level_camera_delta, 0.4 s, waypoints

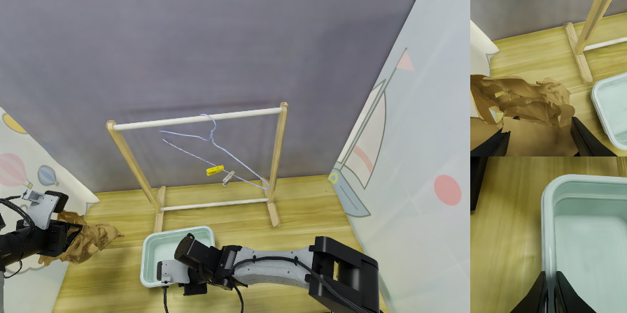R -181 753 173, -67 74 -1, -13 -11 98, 9. L -424 563 249, 8 77 63, 99 2 -16, 40. Camera 839, -2 77 64, 100 3 0

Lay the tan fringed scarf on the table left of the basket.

R506512499499500496496 L486543512493469497460
